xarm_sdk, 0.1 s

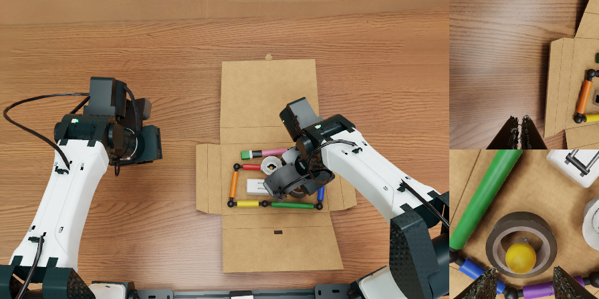R 264 -139 61, 0 0 -100, 84 54 0, 34. L 307 182 150, 23 -30 -93, 1 -95 31, 1. Camera 20 33 895, 36 0 -93, -3 -100 -1
right.set_servo_cartesian([263.9, -139.0, 60.7, 180.0, -0.2, 122.6])
right.set_gripper_position(325)
left.set_servo_cartesian([307.3, 181.6, 149.8, 161.7, -12.4, 4.8])
left.set_gripper_position(14)

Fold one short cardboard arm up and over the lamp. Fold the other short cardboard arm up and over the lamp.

right.set_servo_cartesian([269.7, -144.6, 91.5, 180.4, -2.7, 120.7])
right.set_gripper_position(322)
left.set_servo_cartesian([307.3, 181.7, 149.7, 161.8, -12.3, 4.8])
left.set_gripper_position(3)
